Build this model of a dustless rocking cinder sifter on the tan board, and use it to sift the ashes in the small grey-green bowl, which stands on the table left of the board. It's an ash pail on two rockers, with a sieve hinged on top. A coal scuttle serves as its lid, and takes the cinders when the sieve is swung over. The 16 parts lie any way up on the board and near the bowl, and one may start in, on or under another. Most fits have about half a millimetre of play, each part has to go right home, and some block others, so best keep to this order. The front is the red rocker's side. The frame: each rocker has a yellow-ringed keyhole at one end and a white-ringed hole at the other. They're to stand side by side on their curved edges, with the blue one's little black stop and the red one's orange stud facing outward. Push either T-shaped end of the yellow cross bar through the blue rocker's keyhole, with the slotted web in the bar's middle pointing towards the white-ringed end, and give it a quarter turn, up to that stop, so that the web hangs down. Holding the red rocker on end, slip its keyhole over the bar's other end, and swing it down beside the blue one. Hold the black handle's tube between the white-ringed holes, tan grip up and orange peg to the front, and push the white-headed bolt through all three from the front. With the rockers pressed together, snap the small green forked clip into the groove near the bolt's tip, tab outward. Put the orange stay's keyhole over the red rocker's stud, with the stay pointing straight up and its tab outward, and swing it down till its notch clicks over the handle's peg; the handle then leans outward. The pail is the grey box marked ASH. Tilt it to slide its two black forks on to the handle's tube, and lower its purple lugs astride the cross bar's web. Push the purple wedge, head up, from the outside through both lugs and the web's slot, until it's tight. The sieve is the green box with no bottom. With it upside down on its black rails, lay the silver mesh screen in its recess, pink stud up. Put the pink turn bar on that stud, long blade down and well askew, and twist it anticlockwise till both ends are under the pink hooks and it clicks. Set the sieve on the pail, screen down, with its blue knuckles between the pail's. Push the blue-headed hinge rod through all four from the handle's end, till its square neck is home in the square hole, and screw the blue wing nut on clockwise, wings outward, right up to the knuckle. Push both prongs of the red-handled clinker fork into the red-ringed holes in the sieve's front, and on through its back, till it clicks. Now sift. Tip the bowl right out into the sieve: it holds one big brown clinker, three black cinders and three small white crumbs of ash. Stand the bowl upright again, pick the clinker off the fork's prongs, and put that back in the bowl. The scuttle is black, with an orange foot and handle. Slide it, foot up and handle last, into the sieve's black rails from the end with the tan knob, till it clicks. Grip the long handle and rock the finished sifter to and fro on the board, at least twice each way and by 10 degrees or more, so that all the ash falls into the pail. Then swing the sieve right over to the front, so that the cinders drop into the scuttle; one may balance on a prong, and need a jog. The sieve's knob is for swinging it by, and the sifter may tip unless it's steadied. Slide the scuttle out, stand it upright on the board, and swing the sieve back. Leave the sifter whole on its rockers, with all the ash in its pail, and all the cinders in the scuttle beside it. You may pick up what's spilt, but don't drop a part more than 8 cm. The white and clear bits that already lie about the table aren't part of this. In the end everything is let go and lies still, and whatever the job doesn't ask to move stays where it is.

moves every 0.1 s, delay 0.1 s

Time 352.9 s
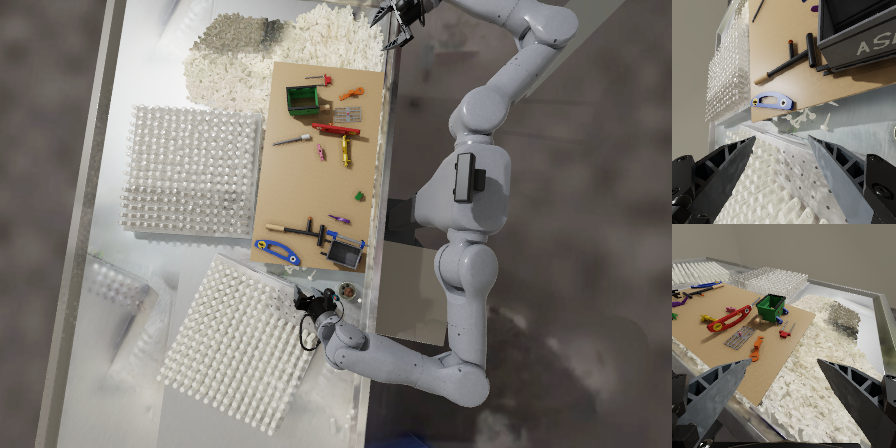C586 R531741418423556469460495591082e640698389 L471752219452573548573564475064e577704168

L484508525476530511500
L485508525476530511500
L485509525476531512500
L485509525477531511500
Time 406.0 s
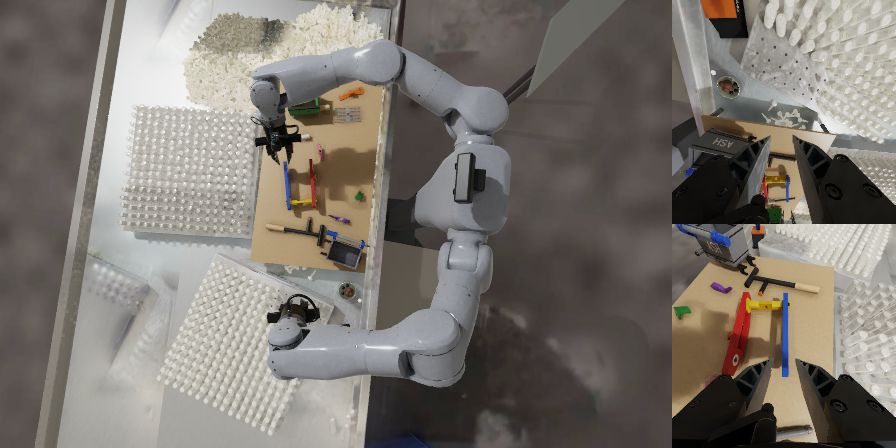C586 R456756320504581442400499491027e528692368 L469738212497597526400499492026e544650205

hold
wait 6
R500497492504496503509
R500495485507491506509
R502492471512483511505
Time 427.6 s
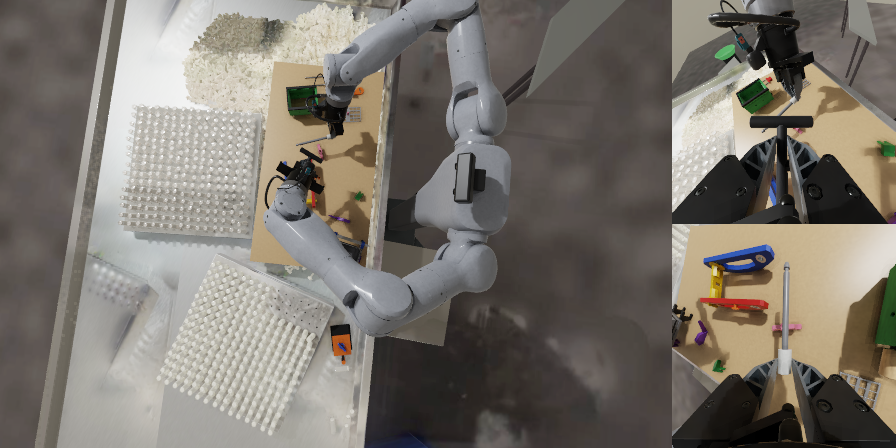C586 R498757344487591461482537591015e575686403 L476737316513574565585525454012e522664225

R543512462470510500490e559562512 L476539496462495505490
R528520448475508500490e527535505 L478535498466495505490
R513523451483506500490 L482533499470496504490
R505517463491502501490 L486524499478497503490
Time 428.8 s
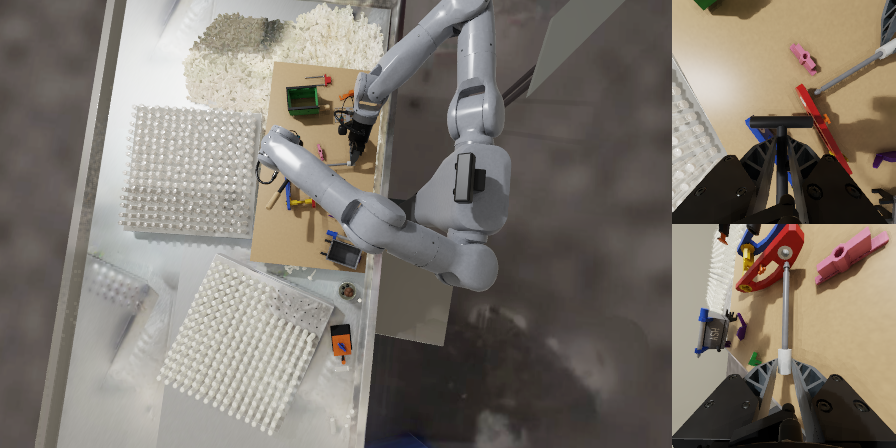C586 R512768322479568430493570571015e585691407 L464757313501600503589501455012e520673265

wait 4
R499499501 L499503501498499499490
R497499501499500499490 L499506503496499498490
R496498502499500498490 L500510505497499498490
R496499503 L500511504
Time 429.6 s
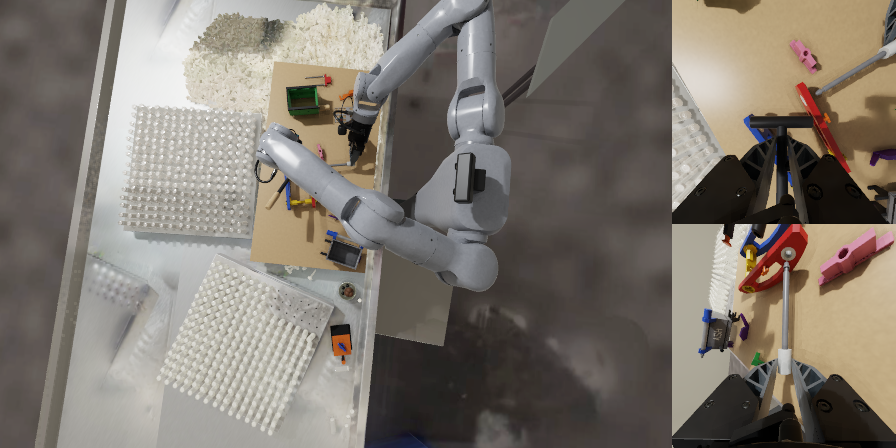C586 R512767322480567429494572569015e585690407 L463758313502600500590498456012e520676267

R497500502 L500510501
R499500502 L500509501
L501511501
L501513501
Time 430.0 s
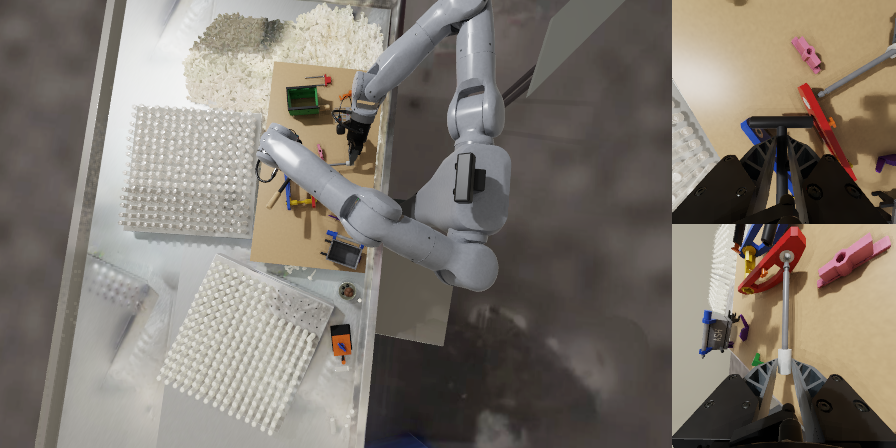C586 R511767322480567429494572569015e584689406 L463762314503600499590497456012e520679268

L502510501499496499490
L503507500499491499490
L503504501500488500490
L503502500500487500490
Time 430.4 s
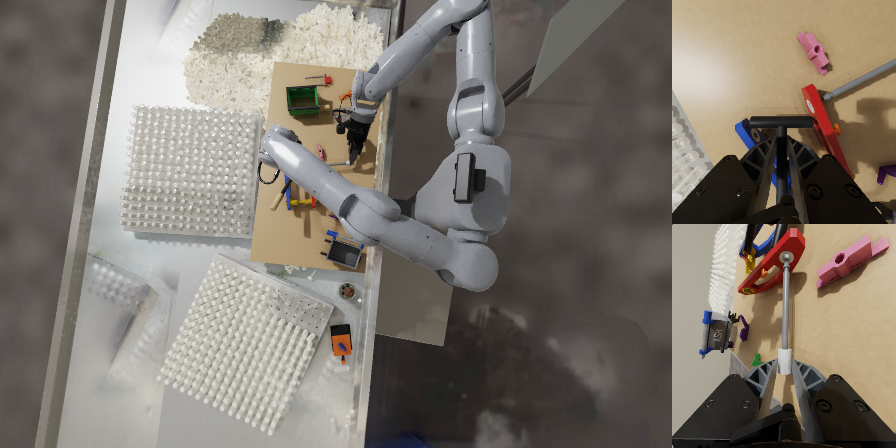C586 R511767322480567429494572570015e584689406 L464765314504600498593496464012e519681269

L502499500500487500490
L502500500500487500490
L502500500500488500490e497498492
L502500500501488500490e496498491
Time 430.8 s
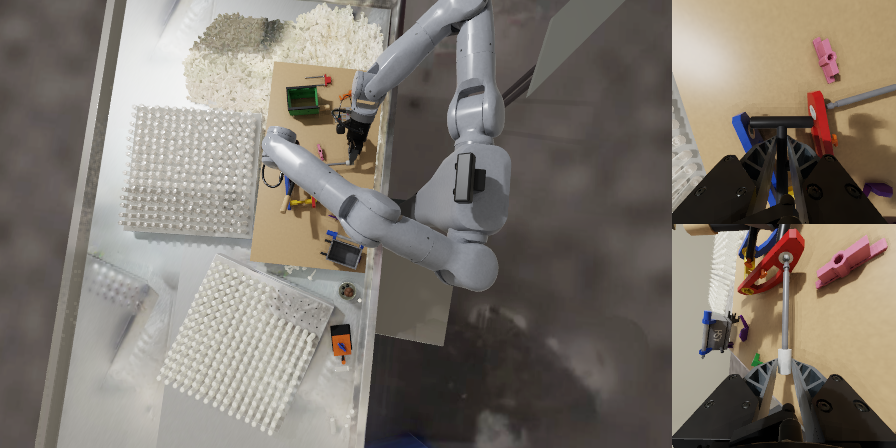C586 R511767323480568429494572570015e584689406 L465765313504600498598496480012e519680268

L504501502502487500490
L504501501500487500490
L503499501500487500490
L503500502500487500490
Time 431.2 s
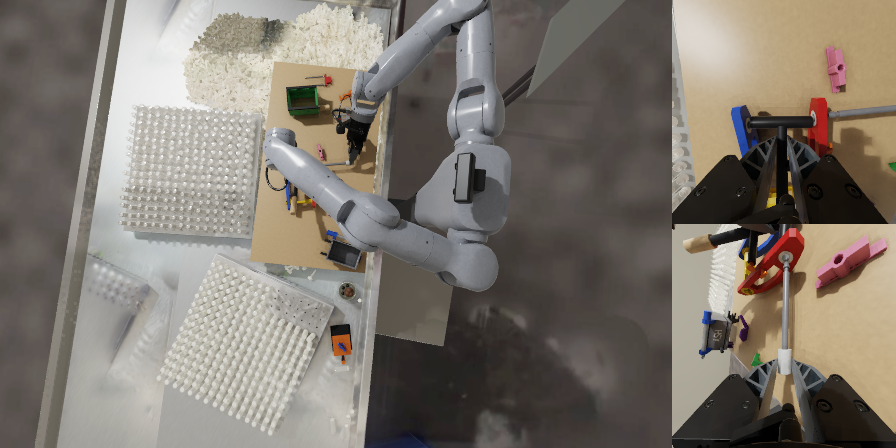C586 R511767323480568429494572570015e584689406 L466766313504600499600496502012e518679265

L502500501500493500490
hold
hold
hold
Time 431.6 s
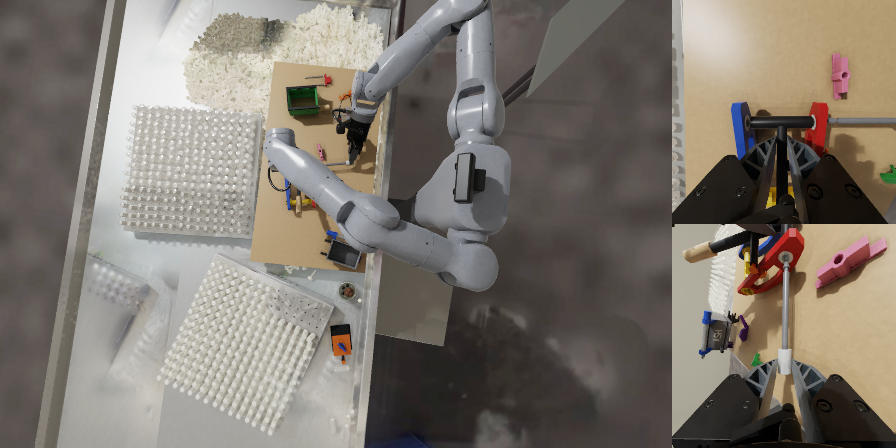C586 R511767323480568429494572570015e584689406 L467766313504600499599496510012e518679264

R498501500 L499499500502500501490
R495502500501498501490 L499499500502500502490
R497502500
hold
hold
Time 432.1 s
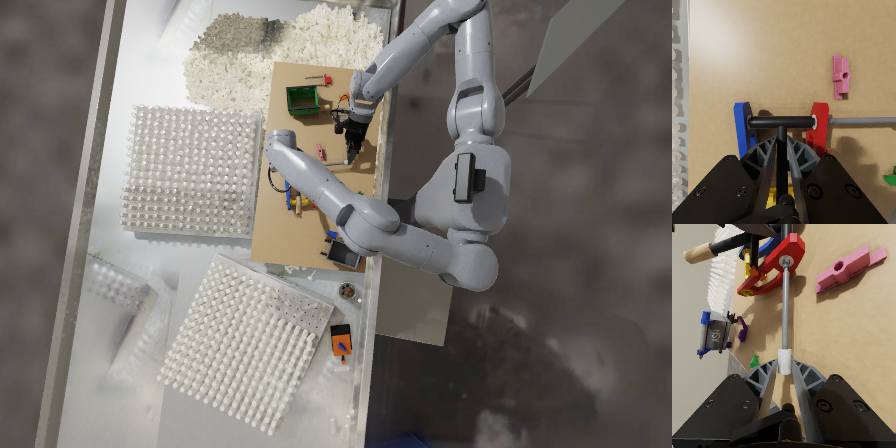C586 R510767323481568429493571570015e582688406 L467766313502600500599498510012e518677263

hold
R499501499
R497501499
R495500499
R495500499
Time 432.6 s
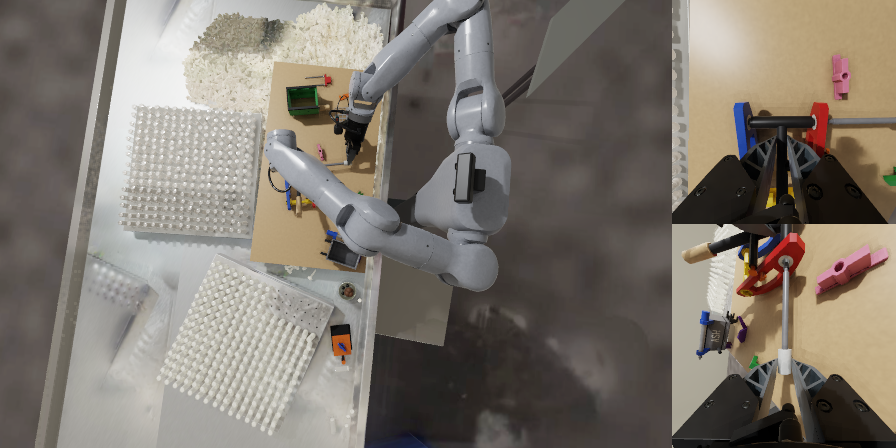C586 R510767323481568429492571570015e581687405 L467766313502600501599498510012e518677263

R495500499
R496500499
R497500500
Le503497504
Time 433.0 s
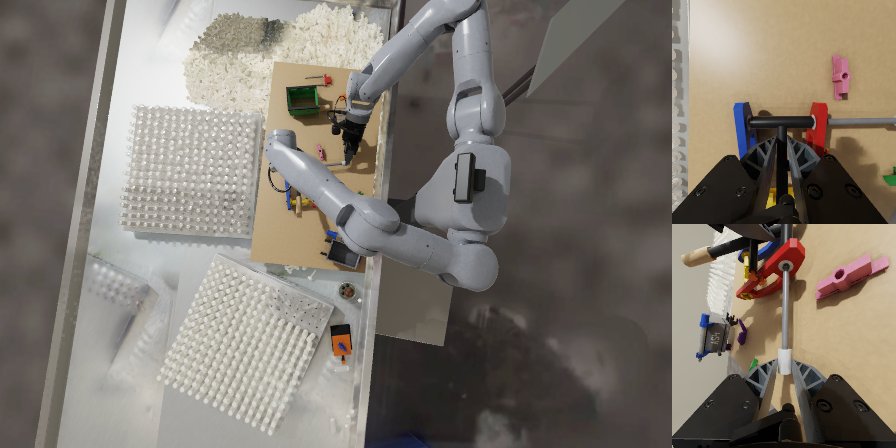C586 R508767322481568429492571570015e578686405 L467766313502600501599498510012e518677263

Le503497504
hold
hold
hold
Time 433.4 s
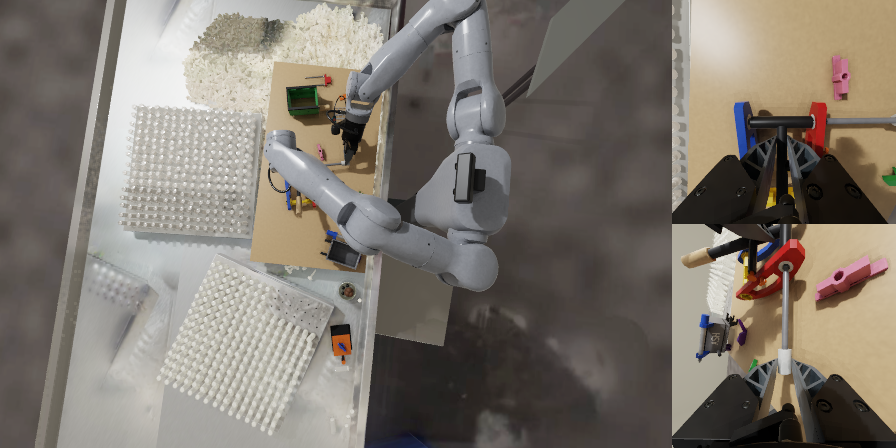C586 R507767323481568429492571570015e578686405 L467765313502600501599498510012e519677264

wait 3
R498500499 L500500500500499500490
R496500499 L499500499500498501490
R495500500
R494500500
R494500500499499499490
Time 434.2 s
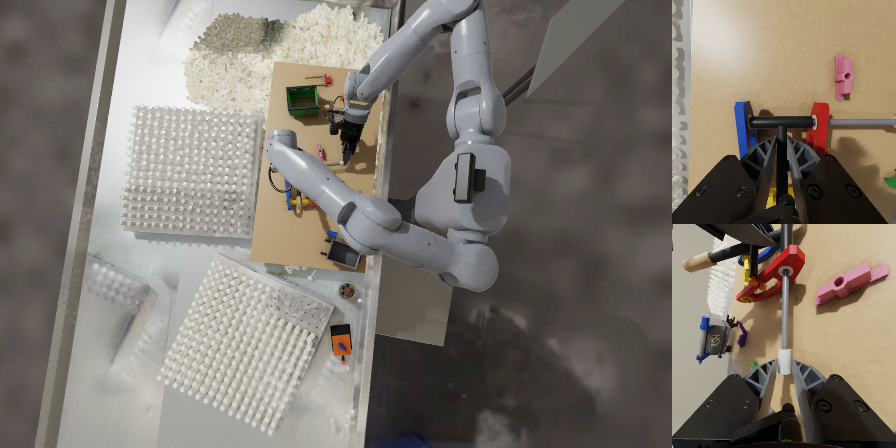C586 R506767322481568429493571570015e576685404 L466766313501600500599499511012e519676264

R495500500
R497501501
Le502499504
Le502499504
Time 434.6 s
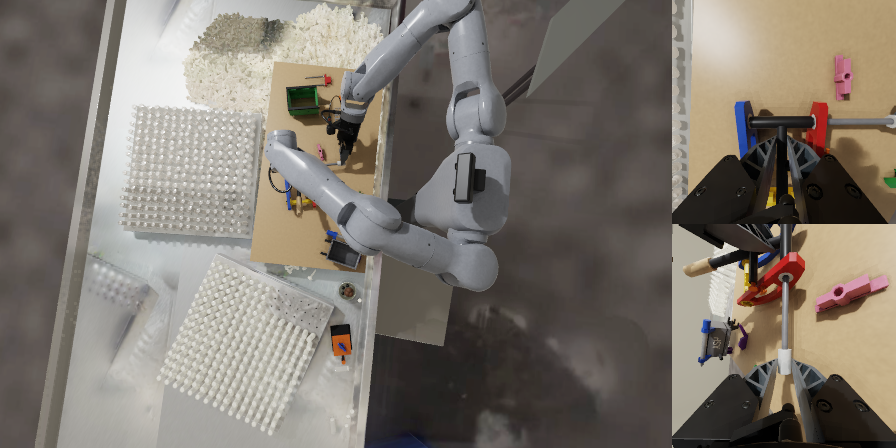C586 R504767322482567428493572569015e573684403 L466766313502600501599498512012e519676263

hold
hold
hold
R495501499
R488500498
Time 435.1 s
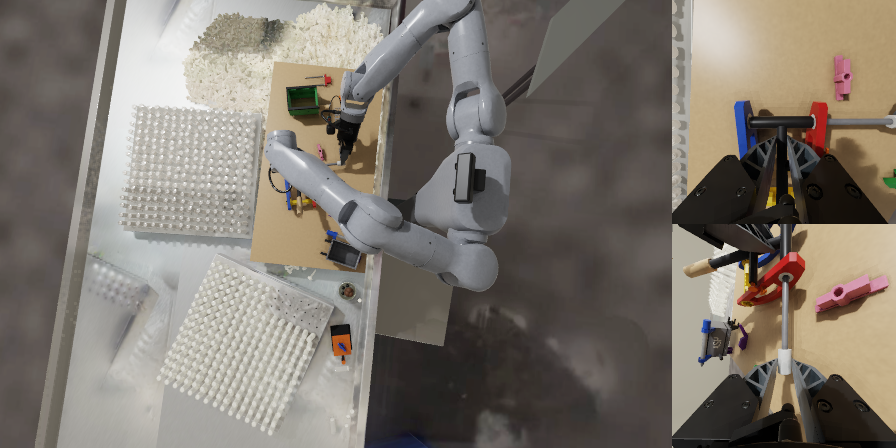C586 R504767322482567428493572569015e573683403 L466766313502600501599498512012e519676264

R484501498
R484501498
R484501498
R484501498501500501490
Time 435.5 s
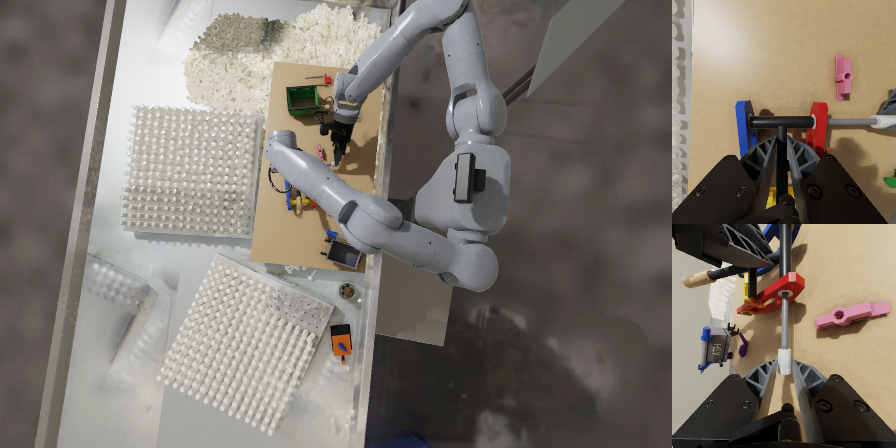C586 R498767322482567428493572569015e567682400 L466766313501600501599499512012e519676264

R484501498
R484500498
R484500498
R485500498
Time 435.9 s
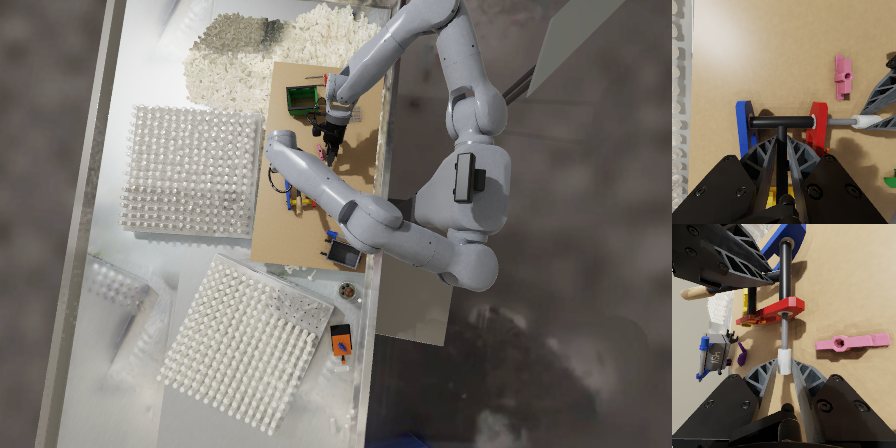C586 R492767321482568429492571570015e562680398 L466766313501600501599499512012e519676264

R491500498
R497500499
hold
hold
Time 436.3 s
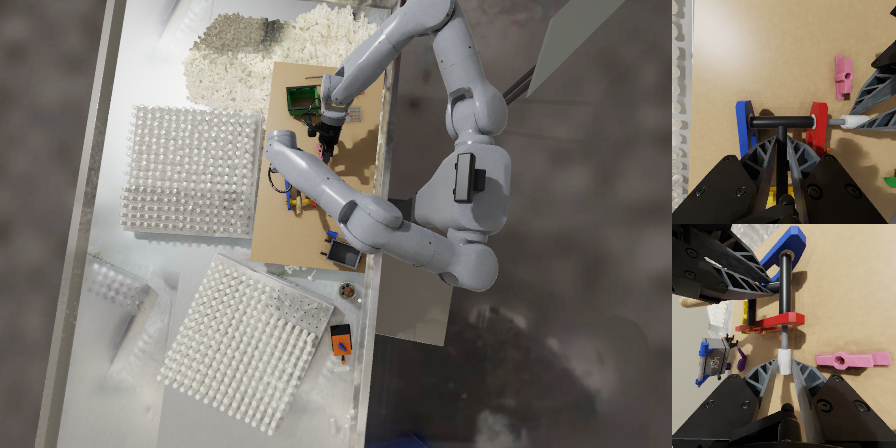C586 R489767321482568429492571570015e558680396 L466766313501600501599499512012e519676264

R498500499500502501490 L500500501500501499490
R497500498500503500490 L500500501500502499490
R496500499
R495500500
R494500500
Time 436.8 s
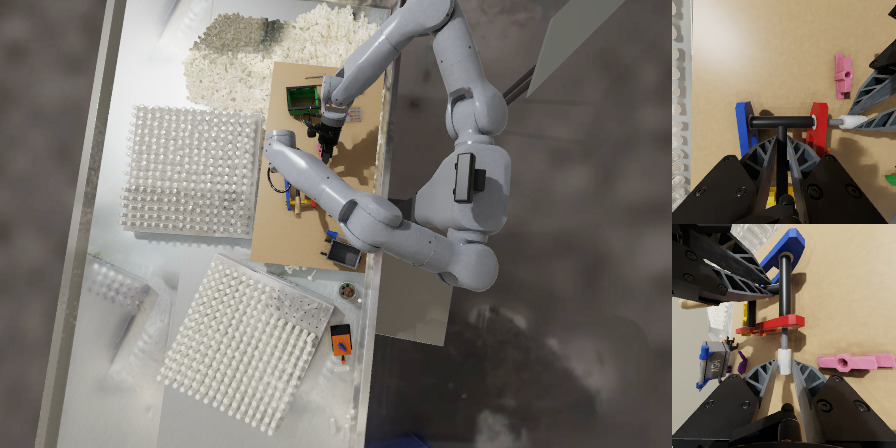C586 R488767320480568429494571570015e558680396 L466765313502600500599498510012e519676265

R494500500
R493500500
R493500500
R496500500
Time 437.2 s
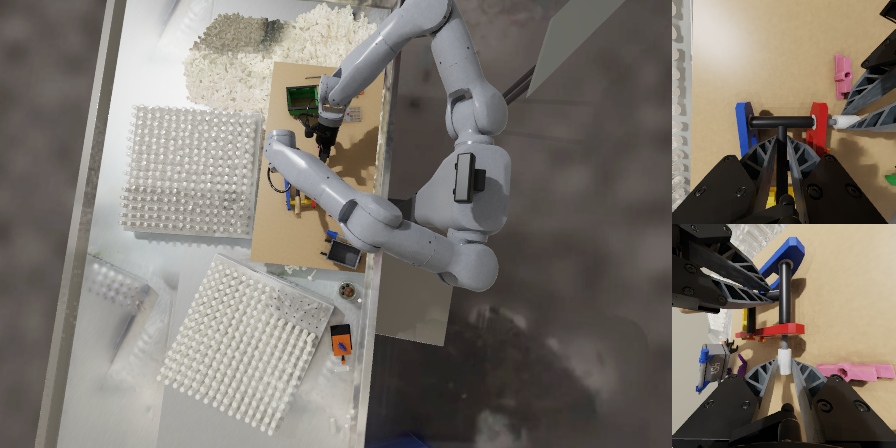C586 R485767320480568429494571570015e556680395 L466765313502600500599498510012e519676265

hold
hold
hold
R496500500
R493500499
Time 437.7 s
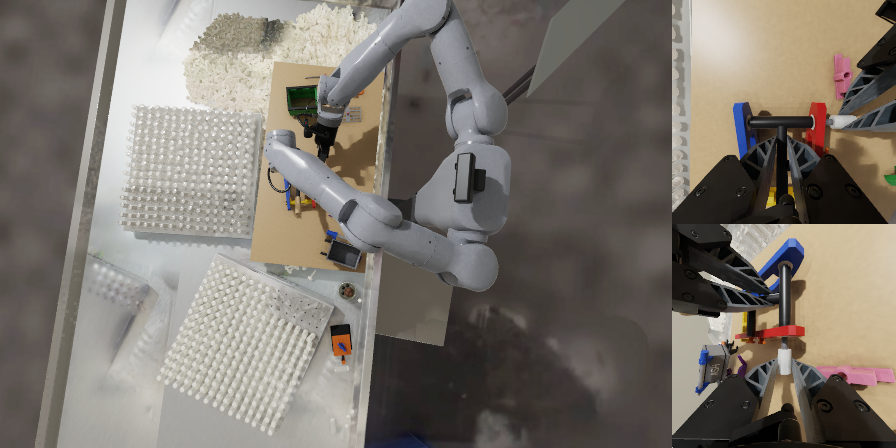C586 R485767320480568429494571570015e556680394 L466765313502600500599498510012e519676265

R492500499
R492500499
R492500500
R492500500
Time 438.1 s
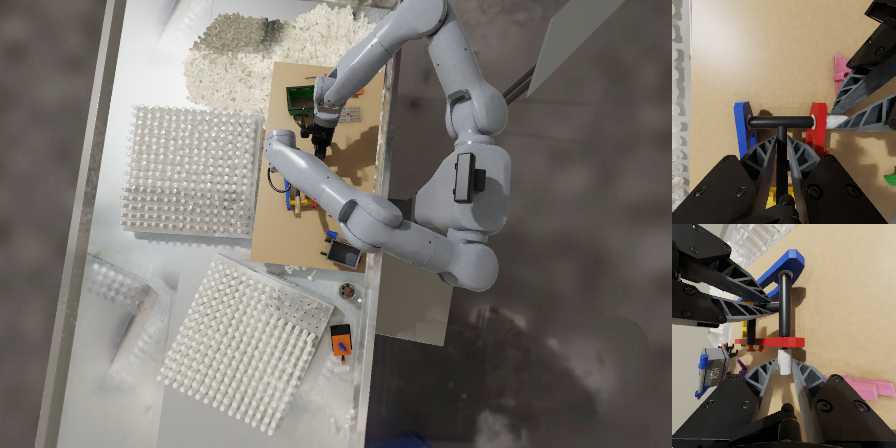C586 R482767320480568429494571570015e554680393 L466765313502600500599498510012e519676265

R495500500
R498500500
hold
hold
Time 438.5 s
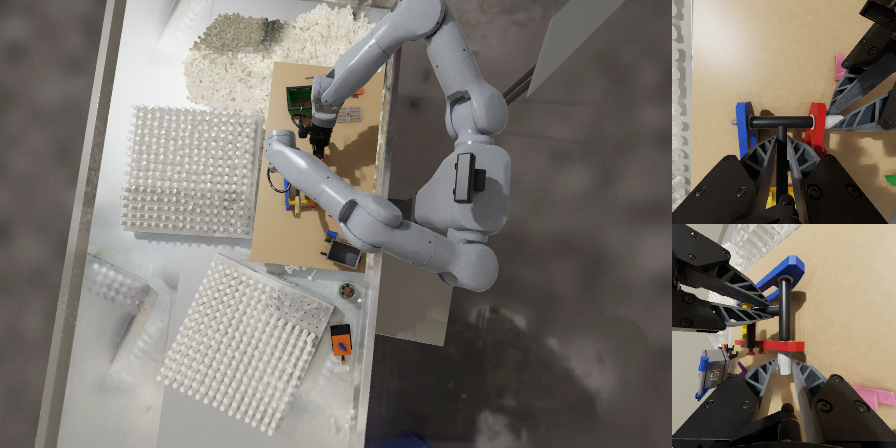C586 R481767319480568429494571570015e553680392 L466765313502600500599498510012e519676265

L501500501500500500517
L501500501500500500517
L500500500500500500514
L497500497
L497500496
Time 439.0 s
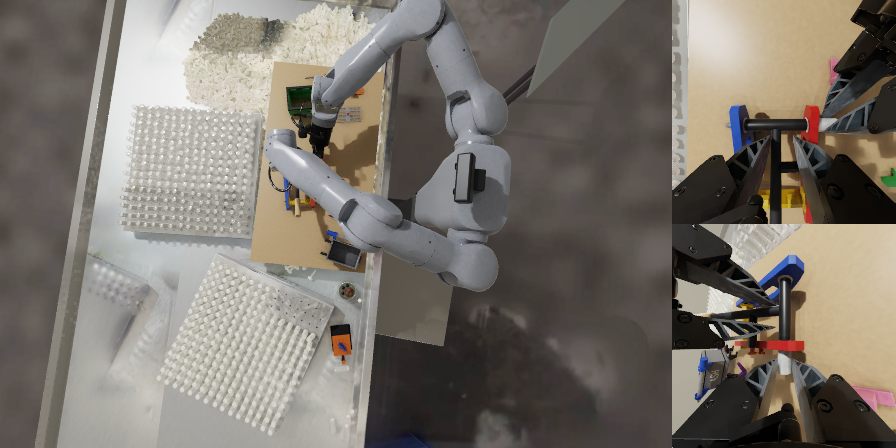C586 R480767320480568429494571570015e552680392 L467765314503600501599497510028e519676265

L496500496
L496500496
L496500496
L496500496
L496500496
L496500496
L496500496
L496499497
L497499498
L498499498
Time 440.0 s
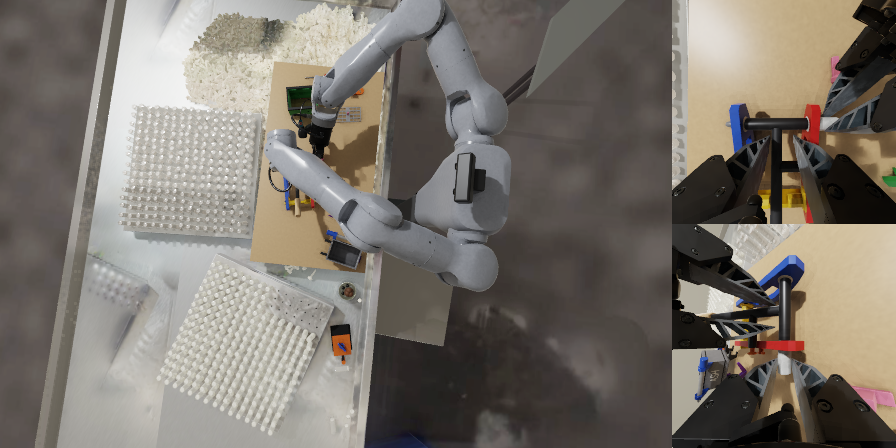C586 R480767320480568429494571570015e552680392 L467766314502600501599497510028e519676265

L498500499
L498500499
L498500499
hold
hold
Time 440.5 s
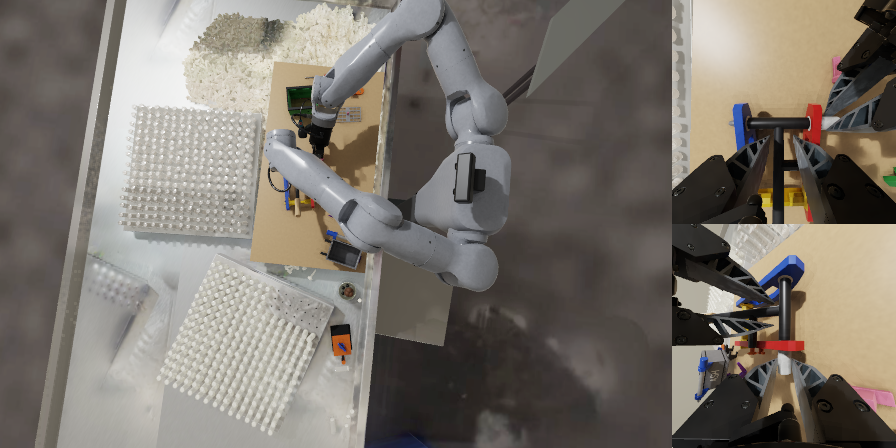C586 R480767320480568429494571570015e552680392 L466765314502600501599498510028e520676265

L500490499499500500507
L500479499499500500507
L500461499501501501500
L501450497501502501500
L524470486506512500500
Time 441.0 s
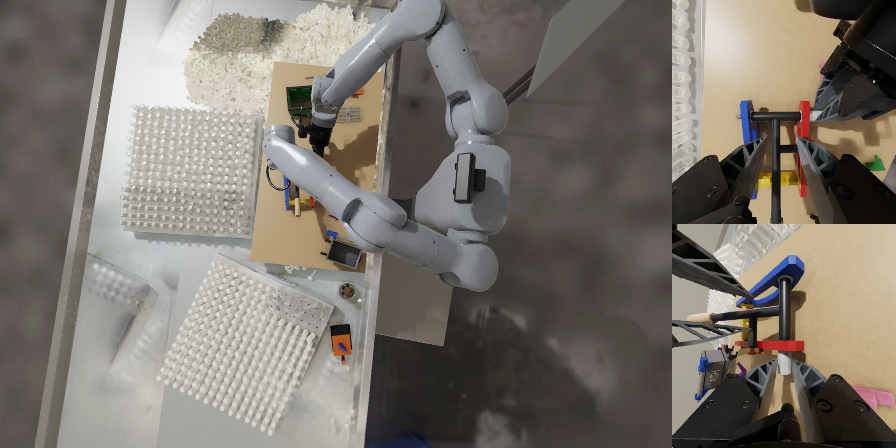C586 R480767320480568429494571570015e552680392 L467755313503600501600497509034e521670262

L546497477511521499500
L564511470512524496500
L564512471512524496500
L562513471512523497500e508490436
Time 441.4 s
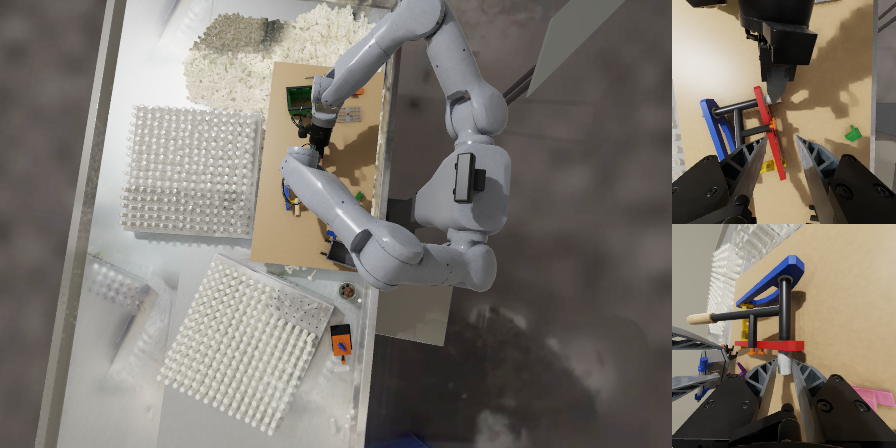C586 R480767320480568429494571570015e552680392 L485754305507599514598496480034e525657244

L561514471512523496500e508499438
L556512476512521496500
L549511478510518497500
L536508483507513498500
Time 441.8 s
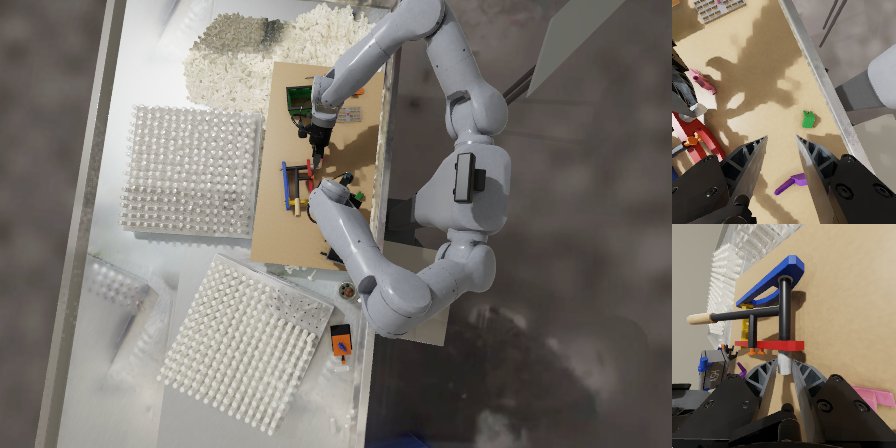C586 R480767320480568429494571570015e552680392 L508760294517595526586498449034e529655223

L525506487505509498500
L511503494503504500500
L503501498
hold
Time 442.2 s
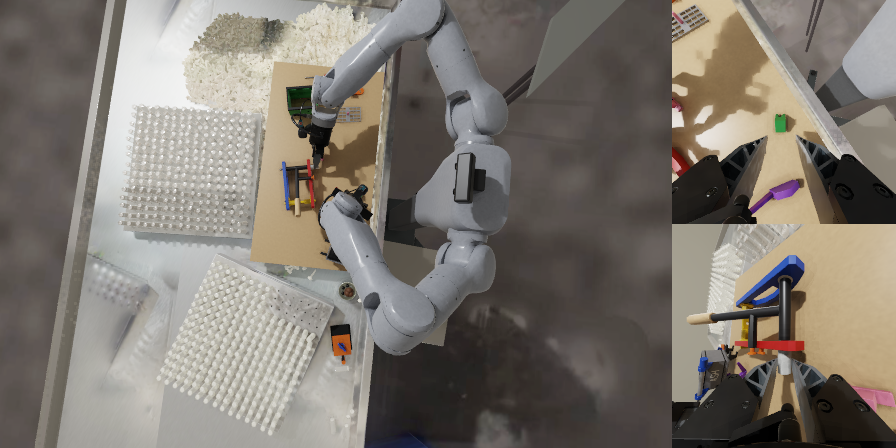C586 R480767320480568429494571570015e552680392 L516762290522593529580500440034e530656215

hold
hold
L501511502
L503523505
L507529506
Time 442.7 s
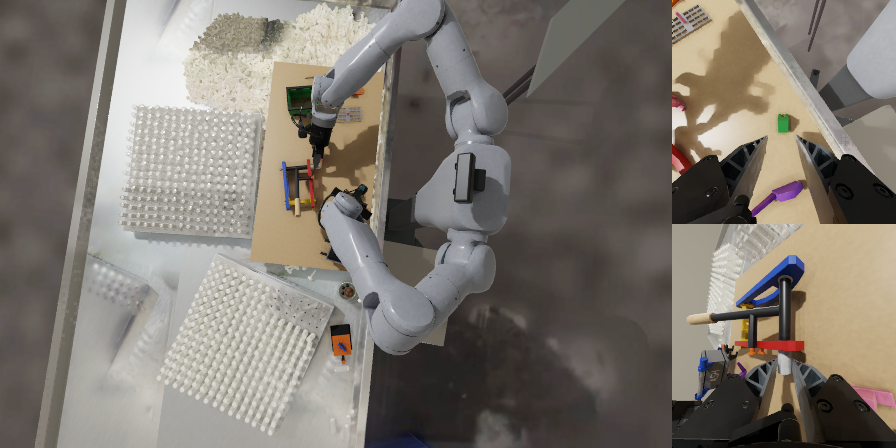C586 R480767320480568429494571570015e552680392 L516764291520593530580502441034e530657216

L508527506
L506520505
L504515503
L502508502
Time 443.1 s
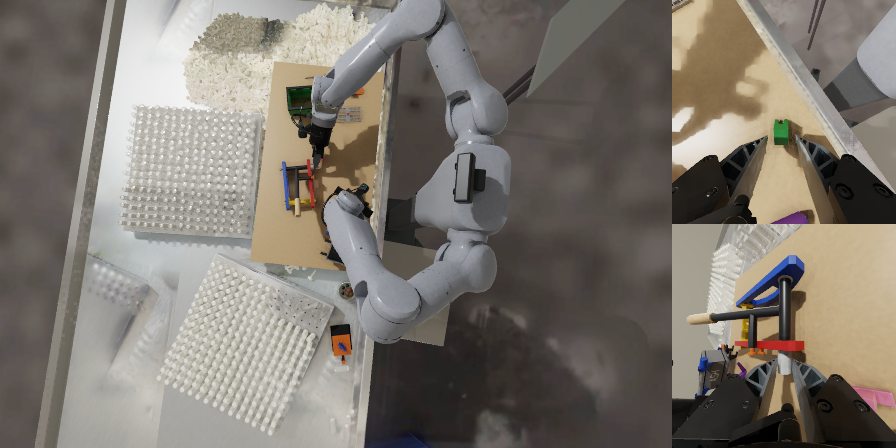C586 R480767320480568429494571570015e552680392 L518773293521593530580501440034e525661220

L501503500
hold
hold
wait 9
L501502500499500500465
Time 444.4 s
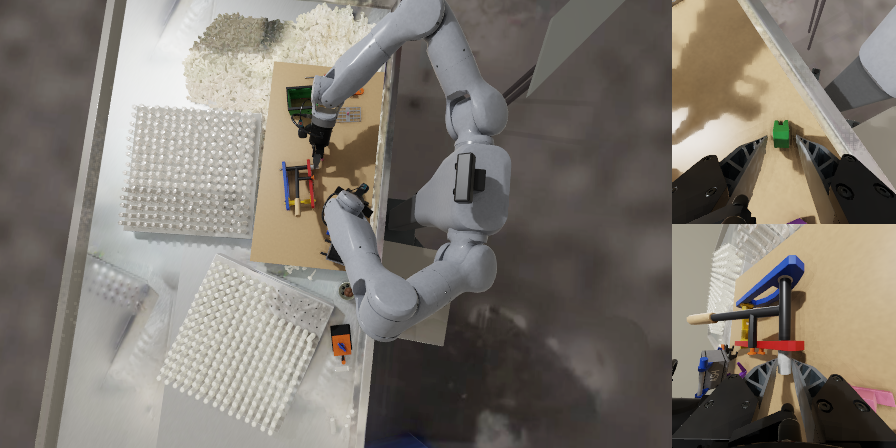C586 R480767320480568429494571570015e552680392 L518774293521593530580501440035e524661220

L501502500499500500465
L501501500499500500478
L501501500499500499484
L501502499500500499484
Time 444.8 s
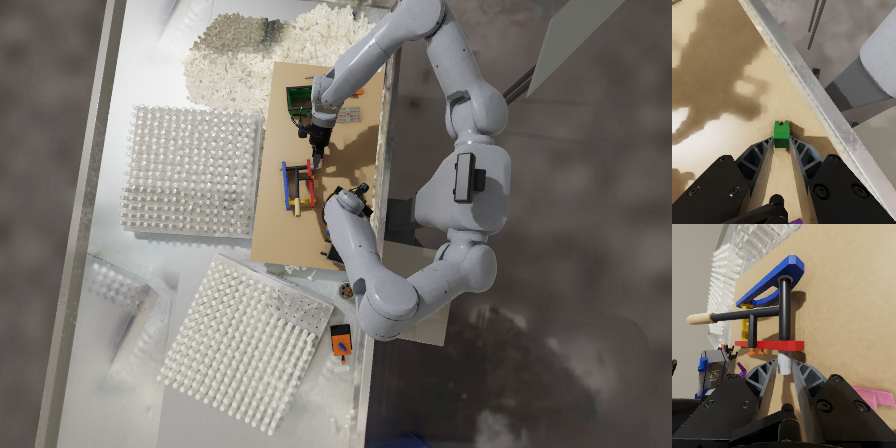C586 R480767320480568429494571570015e552680392 L518774294521593529580501440017e524661221

L501502499500500500484
hold
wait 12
L500492500
L498482500
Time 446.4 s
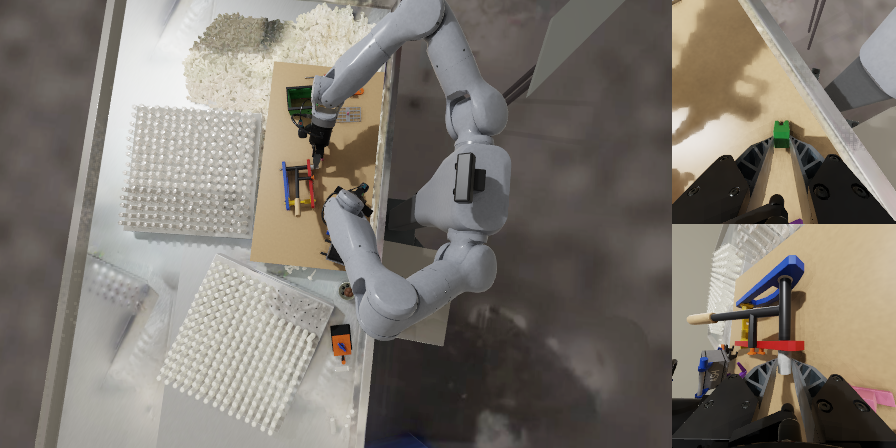C586 R480767320480568429494571570015e552680392 L518774293521593529580500440017e525661221

L481471504502504505490
L464467507504507510490
L447468512505510515490
L440472514505512517490
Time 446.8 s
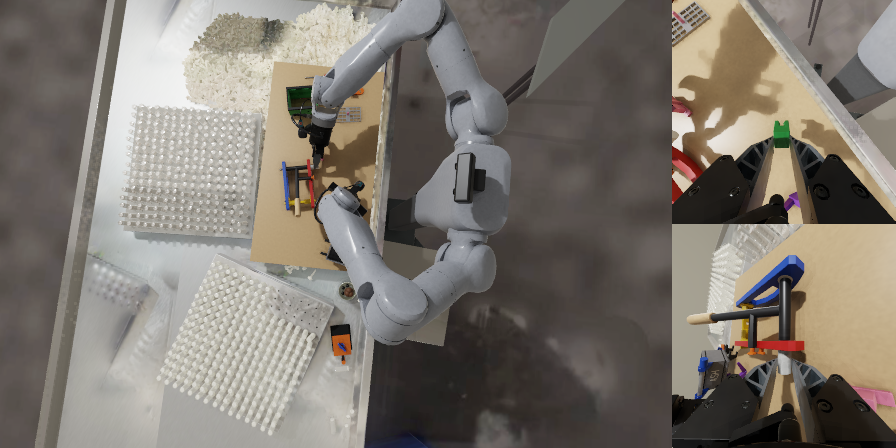C586 R480767320480568429494571570015e552680392 L509764295515594530575509435017e527657220

L437476517504513518490
L437479518502514518490e491507512
L437484519501516518490e487511517
L437489521501516517490
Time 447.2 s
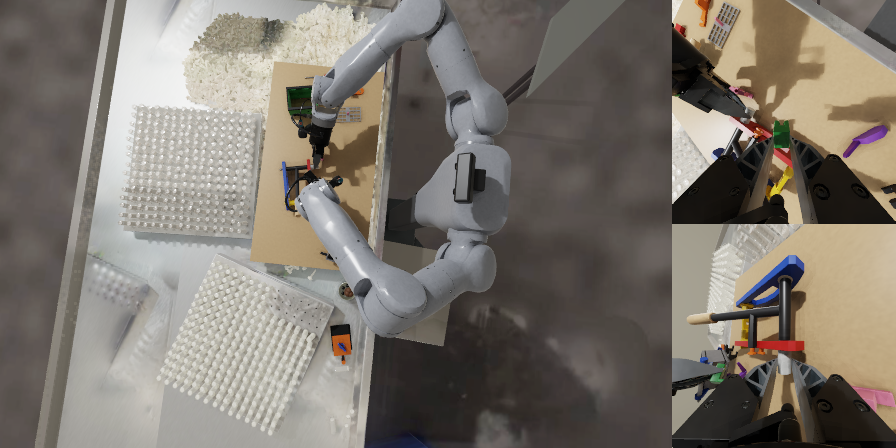C586 R480767320480568429494571570015e552680392 L483755301497595533555529422017e526658225

L436496522498516518490
L437501522496517519490
L446508520495515516490
L454514517495512513490
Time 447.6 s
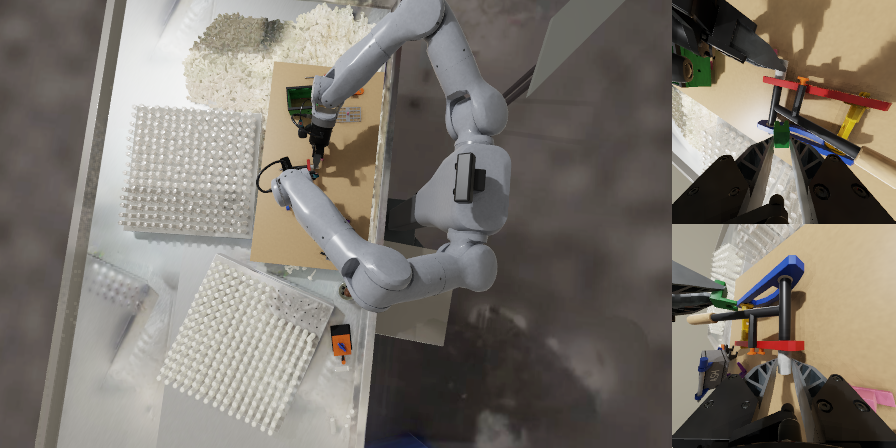C586 R480767320480568429494571570015e552680392 L457753309480593532525537410017e521663236

L468515514496509509490
L479514510497505506490
L490508505498502503490
L498504502
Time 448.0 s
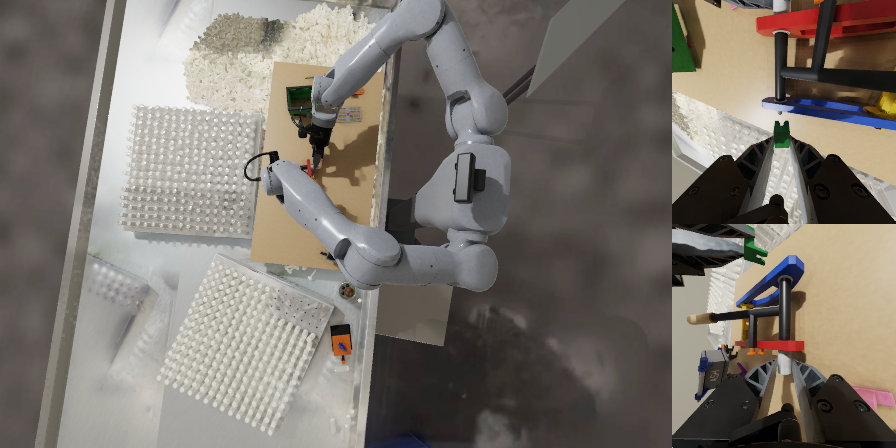C586 R480767320480568429494571570015e552680392 L445758313472591530511534407017e517670245

Le498503497
Le498503496
hold
hold
